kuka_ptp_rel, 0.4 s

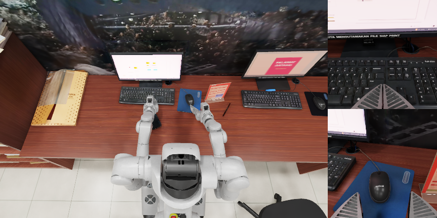R joints -69 -6 -4 -143 -1 -68 9, 521 -160 111, 80 18 -57, 22 -98 0, 78. L joints 60 -4 8 -130 3 67 4, 581 160 94, 81 -3 -59, -4 -100 0, 0. Camera -140 40 1302, 47 3 -88, 2 -100 -2

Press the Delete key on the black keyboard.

R: PTP_REL {A1 0.17, A2 0.02, A3 0.04, A4 0.03, A5 0.00, A6 -0.25, A7 0.00}
R: GRIP(80.5)
L: PTP_REL {A1 -6.64, A2 -1.79, A3 -0.10, A4 9.89, A5 0.02, A6 -1.07, A7 0.60}
